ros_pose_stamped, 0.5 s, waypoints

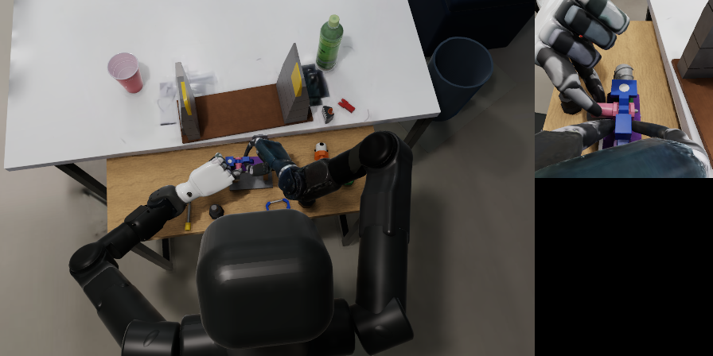R 449 16 100, 4 82 -56, 100 -2 4, 12, tips -19 99 155, -24 137 168, -25 101 110, -42 106 103, -57 111 98. L 425 36 90, 48 -63 -60, -10 -73 68, 13, tips 7 97 163, 3 128 176, 26 102 112, 42 102 104, 58 110 101. Camera 7 -12 1219, 32 -2 -95, -11 -99 -1
right_pose: {position: {x: 0.4494, y: 0.0160, z: 0.1000}, orientation: {x: -0.624, y: -0.627, z: -0.345, w: 0.314}}
right_gripper: {position: 0.0124}
right_thumb: {thumb_x: -0.0194, thumb_y: 0.0992, thumb_z: 0.1553}
right_index: {index_x: -0.0245, index_y: 0.1371, index_z: 0.1683}
right_middle: {middle_x: -0.0248, middle_y: 0.1007, middle_z: 0.1096}
right_ring: {ring_x: -0.0417, ring_y: 0.1056, ring_z: 0.1030}
right_little: {little_x: -0.0572, little_y: 0.1113, little_z: 0.0979}
left_pose: {position: {x: 0.4255, y: 0.0356, z: 0.0899}, orientation: {x: 0.894, y: 0.045, z: 0.252, w: 0.366}}
left_gripper: {position: 0.0131}
left_thumb: {thumb_x: 0.0065, thumb_y: 0.0974, thumb_z: 0.1632}
left_index: {index_x: 0.0033, index_y: 0.1279, index_z: 0.1760}
left_middle: {middle_x: 0.0259, middle_y: 0.1019, middle_z: 0.1122}
left_ring: {ring_x: 0.0421, ring_y: 0.1025, ring_z: 0.1036}
left_little: {little_x: 0.0578, little_y: 0.1096, little_z: 0.1010}

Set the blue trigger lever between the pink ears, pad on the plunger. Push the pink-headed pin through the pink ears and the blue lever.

right_pose: {position: {x: 0.4490, y: 0.0173, z: 0.1001}, orientation: {x: -0.624, y: -0.628, z: -0.342, w: 0.315}}
right_gripper: {position: 0.0263}
right_thumb: {thumb_x: -0.0194, thumb_y: 0.0990, thumb_z: 0.1554}
right_index: {index_x: -0.0245, index_y: 0.1370, index_z: 0.1682}
left_pose: {position: {x: 0.4252, y: 0.0385, z: 0.0895}, orientation: {x: 0.894, y: 0.049, z: 0.256, w: 0.365}}
left_gripper: {position: 0.0250}
left_thumb: {thumb_x: 0.0065, thumb_y: 0.0972, thumb_z: 0.1633}
